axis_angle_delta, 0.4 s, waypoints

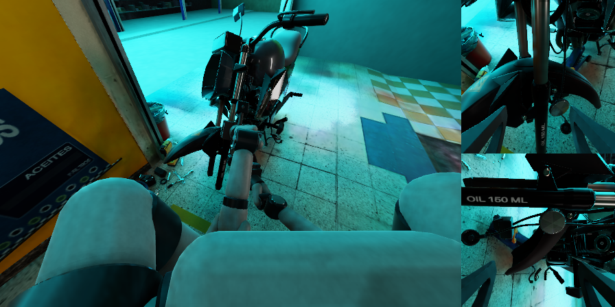R 509 2 580, 87 37 -33, 42 -18 89, 78. L 588 50 756, 86 12 -49, 0 -97 -24, 61. Base. Camera 67 62 1160, 69 0 -73, 0 -100 0

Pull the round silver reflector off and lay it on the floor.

right position: 0.0 0.0 0.0; rotation: -0.09 -0.60 -0.79 0.1; gripper: 7.8
left position: 0.0 0.0 0.0; rotation: -0.75 0.65 0.11 0.1; gripper: 6.2
base: 1.7 -0.9 1.0
